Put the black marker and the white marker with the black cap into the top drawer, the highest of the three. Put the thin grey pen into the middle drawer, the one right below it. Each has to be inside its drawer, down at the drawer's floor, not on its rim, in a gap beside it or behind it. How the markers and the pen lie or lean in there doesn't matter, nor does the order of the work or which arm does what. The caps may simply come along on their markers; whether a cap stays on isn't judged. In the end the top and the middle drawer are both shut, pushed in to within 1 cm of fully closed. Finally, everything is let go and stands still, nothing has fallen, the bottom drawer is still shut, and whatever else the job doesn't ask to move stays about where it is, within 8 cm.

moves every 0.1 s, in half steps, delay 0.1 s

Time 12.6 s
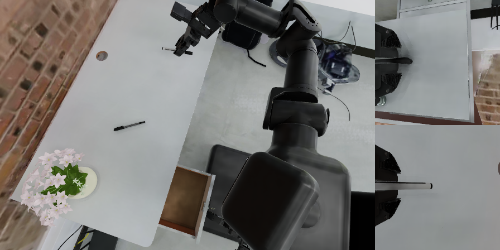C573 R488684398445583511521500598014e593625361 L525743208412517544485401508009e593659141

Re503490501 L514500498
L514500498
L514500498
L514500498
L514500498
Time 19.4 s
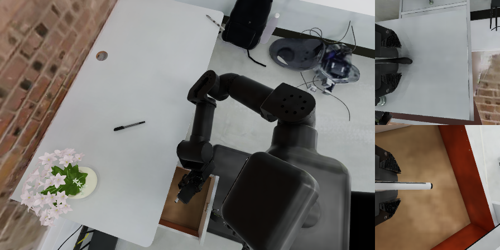C573 R498740234466588466422493562014e529656331 L529743207412517543485401508009e594658141

R466550513531474532490e449484448
R466538517528478529490e458484453
R470528515521482523490e469486463
R473518512517486519490e478488475
R482510510509492511490e486494484
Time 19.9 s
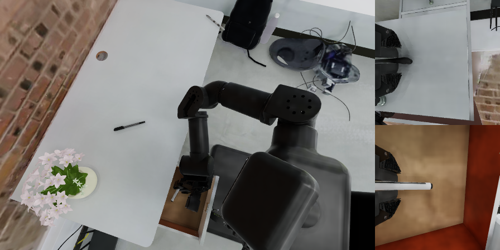C573 R490749235450583477417461541014e518653319 L530743207412517543485401508009e594658141

R492504506504496505490e496496495
R496502506
R497502503
hold
hold
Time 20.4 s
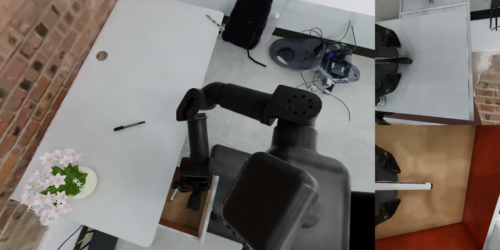C573 R489750236447582478418457537014e517652317 L530743207412517543485401508009e594658141

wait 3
R500510500
R500520500
R504526498
R504526498
R504522498e515524500
R503518501e517524504
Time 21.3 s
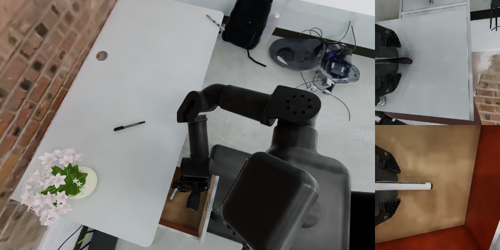C573 R488755236447582479418456536014e518654316 L530743207412517544485401508009e594658141

R504510500499502498516
R501502502500502500516
R501500502500502500514
R501502502500500500507
hold
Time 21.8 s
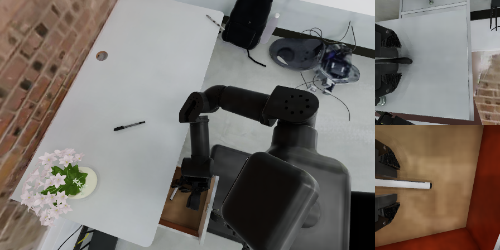C573 R488756236447582479418457537027e520657317 L530743207412517544485401508009e594658141

hold
hold
hold
R500488500500500500518
R500476500500500500518
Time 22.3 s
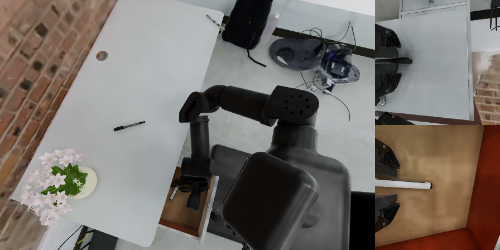C573 R489756236447582479418457537030e520657317 L530743207412517544485401508009e594658141

R497466497498500501514
R496464495498500501506
R497466497
R497476497
R497488497e506506504
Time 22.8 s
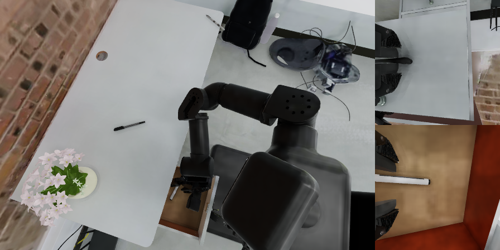C573 R489750236448582479418457537046e519655319 L530743207412517544485401508009e594658141

R499496498e508510503
R503498497
R501498497
hold
hold
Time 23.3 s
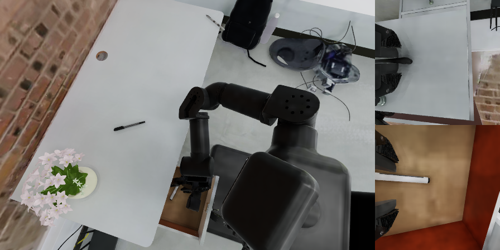C573 R488749236447582479418457537046e520655320 L530743207412517544485401508009e594658141

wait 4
R504498498499502498500e501500502
R513494499493508490500e507500512
R525486498483516481500e515498529
R534472494475524474500e523494542
R539456489469528470500e529492551
R535438485461534467500e536488558
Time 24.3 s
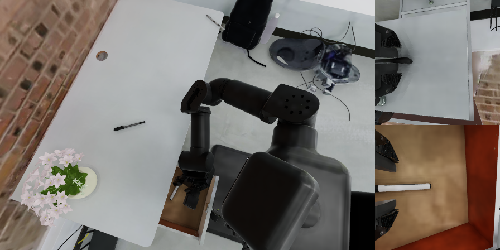C573 R494745236458587474418476552046e523654326 L530743207412517544485401508009e594658141

R532420484458538464500e546484565
R522400481454540465500e553482566
R512382484451542467500e560478568
R503372492451542469500e564472566
R496364500453540472500e566468561
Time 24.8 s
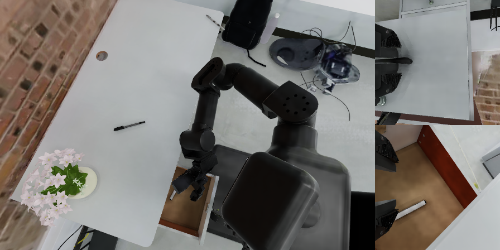C573 R502722232473583451442527577046e536649342 L530743207412517544485401508009e594658141

R488362507457538475500e568466555
R486370513461536480500e567464549
R486378517464534483500e567464543
R491392519469530485500e562466536
R490410522476526489500e556468528
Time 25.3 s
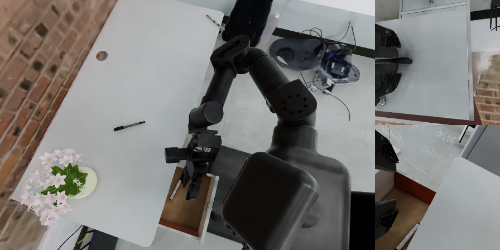C573 R500689235471568433478564574046e552641355 L530743207412517544485401508009e594658141

R495428518481520491500e546472521
R497450514486514493500e534478513
R498470510492508497500e521488508
R500490504e510496502
hold
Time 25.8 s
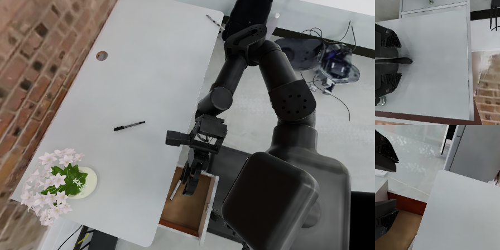C573 R499675239465561428492574567046e562635359 L530743207412517544485401508009e594658141

hold
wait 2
R490504507503500501500e497500499
R466512522510498509500e488500499
R428524545521496517500e476498495
R393530571529496522500e465494494
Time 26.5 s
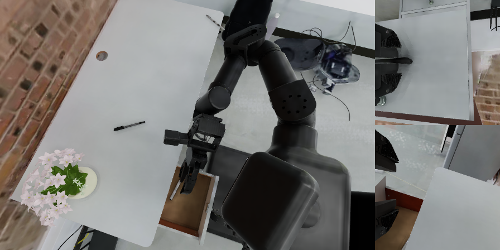C573 R495677241464563431488570570046e560635359 L530743207412517544485401508009e594658141

R367532600537496525500e457490491
R352530626543498525500e451486489
R349522644548500520500e448482486
R357512658548504516500e447478484
R373500664546506510500e452476484
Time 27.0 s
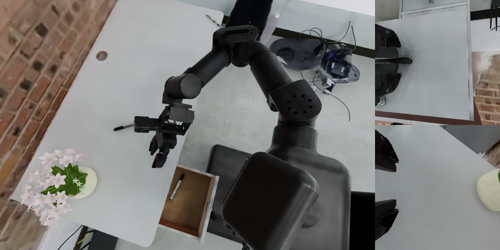C573 R463686270453576455473537589046e549632356 L530743207412517544485401508009e594658141

R395494659542508506500e456476484
R419486640534510503500e463478486
R446486606524508500500e471482489
R470488566514506498500e482488493
R488492523e489494496
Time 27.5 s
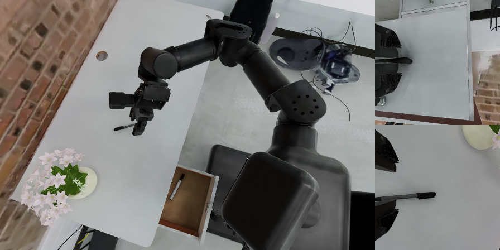C573 R443685304450585483478506597046e540627353 L530743207412517544485401508009e594658141

R495494504
R497496499
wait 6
R494510501503498497500
R486520502506496493500
R483526501506494493500
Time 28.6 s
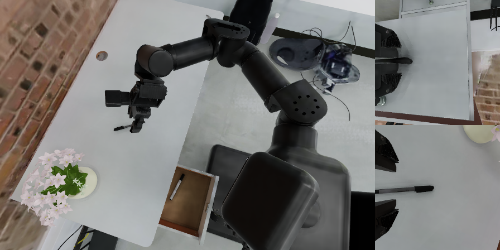C573 R441685305451586485478505597046e538627352 L530743207412517544485401508009e594658141

R484526503506496493500
R486526502505496491500
R486526502507496491500
R485526505508496492500
R488520503504496494500
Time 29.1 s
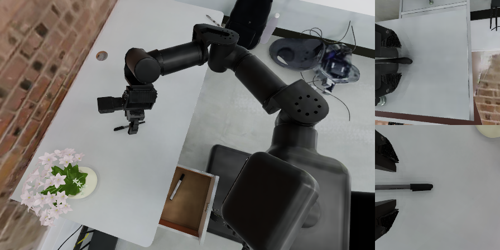C573 R437692305458590488473500596046e529626346 L530743207412517544485401508009e594658141

R492522501
R494524501
R499520498
R502512499500500500460e501492502
R500506500500500500460e501490502
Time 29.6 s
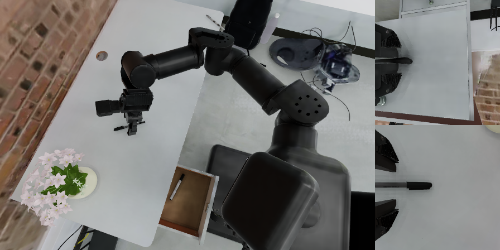C573 R435696305459590488472500596038e527626344 L530743207412517544485401508009e594658141

R501502502502500499462
R502502499500500500482
R502502499500500500493
R502502499500500500493
R500502500500500500493
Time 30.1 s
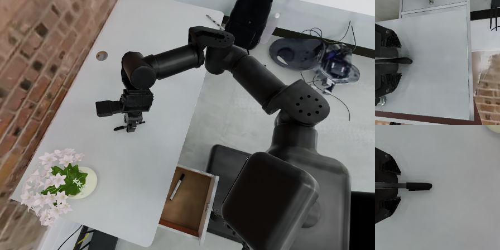C573 R435696305459591488472500596008e527625344 L530743207412517544485401508009e594658141

R500488500
R500476500
R499468503
R497466503
R497466503
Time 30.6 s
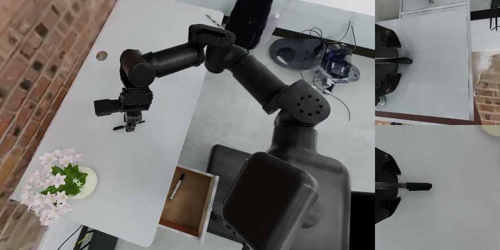C573 R436692305460591488472500596009e527624344 L530743207412517544485401508009e594658141

R495466504
R496466502
R497466499e498466501
R497478499e498472501
R496490506
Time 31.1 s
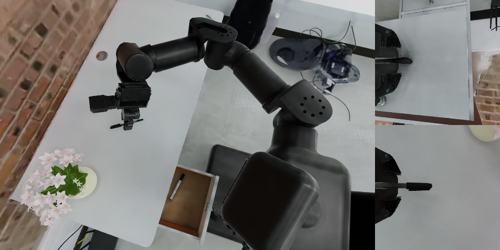C573 R435685305459591488472501596009e526619345 L530743207412517544485401508009e594658141

hold
hold
hold
R500498485500498500492e497500497
R505500441501490502492e489500490
R517500379502478505492e479502481
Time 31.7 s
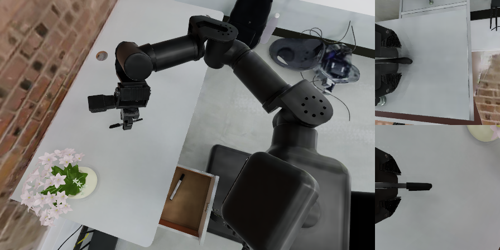C573 R435684303459590488471500596009e525618344 L530743207412517544485401508009e594658141

R541500325501466508492e471504473
R573502292501460506492e465506465
R608506283500458504492e462506458
R645510288501456502493e462506453
R674514315504456498493e464506452
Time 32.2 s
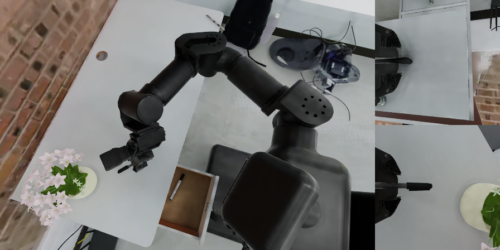C573 R452685257460588476445497584009e518619336 L530743207412517544485401508009e594658141

R689514348504458494493e466506452
R684512391504464494493e473504457
R666510430505470496493e478504466
R633508459507476495493e484502472
R581506480505486496493e489502481
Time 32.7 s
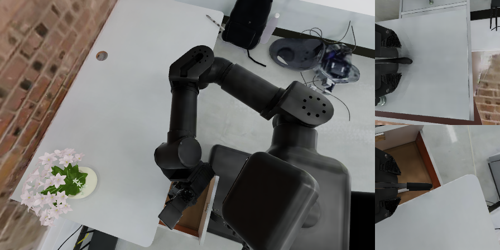C573 R495687227472591469423498563009e511620326 L530743207412517544485401508009e594658141

R532502493e497500493
R508500499
hold
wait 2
R497514497499502498492e499506498
R486554489498514495492e498524490
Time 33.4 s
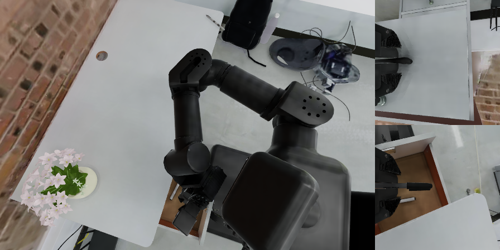C573 R502688225474592469420498560009e510621323 L530743207412517544485401508009e594658141

R475608483498526490493e496550480
R476658484501534487493e495570469
R480690494501536488493e500582465
R492706506502532495493e506586465
R505698515503524501493e511582465
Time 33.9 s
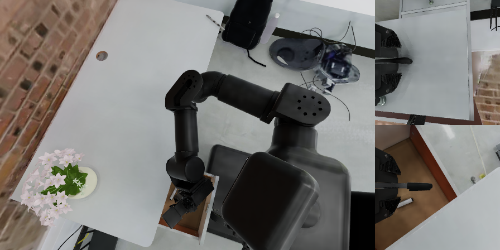C573 R494720221471592473437503578009e509634317 L530743207412517544485401508009e594658141

R519672518503514503493e514572468
R521632519502508505493e515556474
R517580514e511536484
R510534509e505514496
R500508500
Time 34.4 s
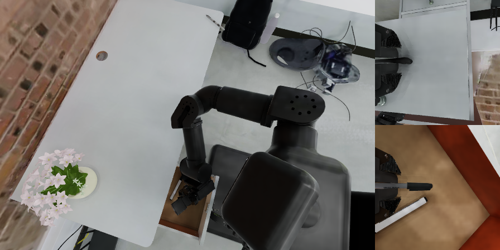C573 R497752224466591478445500584009e512648311 L530743207412517544485401508009e594658141

hold
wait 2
R500512500
R502522499
R503526501
R502524499e523536507
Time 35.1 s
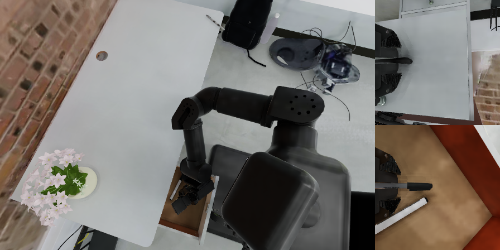C573 R497755224465591477445500584009e512650310 L530743207412517544485401508009e594658141

R500522500e527538512
R503520501
R498508501500502500522
R498502501500500500522
R498500501500500500518
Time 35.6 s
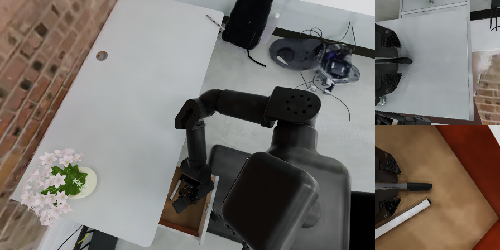C573 R497759224466591478445500584016e516655311 L530743207412517544485401508009e594658141

R498500501500500500508
hold
hold
hold
hold
R498488501500500500518
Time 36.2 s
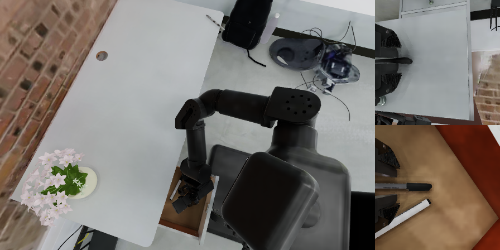C573 R497759224466591477445500584029e516655311 L530743207412517544485401508009e594658141

R500476500500500500518
R500468500498500501514e509502520
R502468499498500501505e511506521
R504470498
R504478494
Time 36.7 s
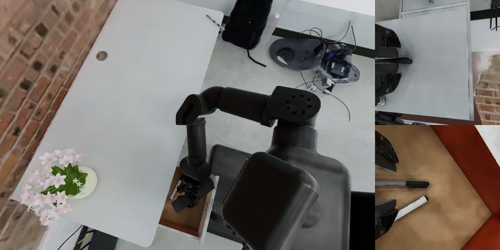C573 R497753224465591477445500584045e517655314 L530743207412517544485401508009e594658141

R499490498
hold
Re505506502
Re505506502
hold
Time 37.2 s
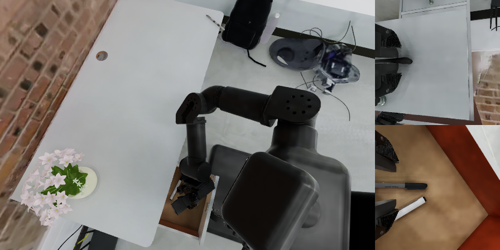C573 R496752224465591477445500584045e517654315 L530743207412517544485401508009e594658141

hold
hold
R505494498498498496500e502500505
R509474492490498491500e510500524
R513444485479496487500e523498549
R515414485469494485500e537494569
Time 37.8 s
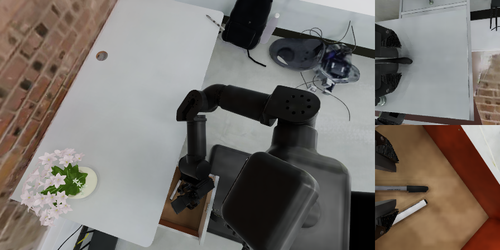C573 R498748223470591472444506583045e519654319 L530743207412517544485401508009e594658141

R514386492464490487500e549490581
R512364508463486490500e561484589
R514354527465484496500e570476591
R521356548472482501500e578470588
R532370564481478506500e581464580
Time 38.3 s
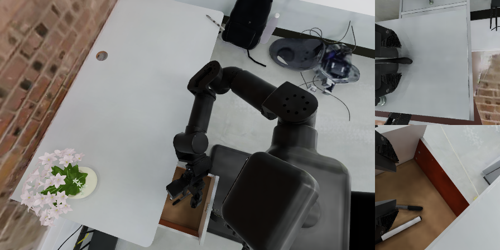C573 R503719226484582444437535569045e533650339 L530743207412517544485401508009e594658141

R539392570488478507500e578462569
R540420567495482509500e570464555
R537446556499486507500e556470539
R526470534502490504500e534482522
R511488515e512492508
